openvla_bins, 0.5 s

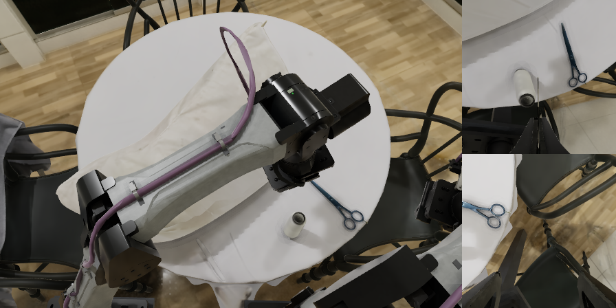R 362 114 583, 7 33 94, 90 38 -20, 57. L 116 39 596, 19 35 92, 92 -39 -4, 1. Camera 771, 0 -45 -89

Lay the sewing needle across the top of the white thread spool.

128 128 128 128 128 128 165 149 160 138 116 113 136 0
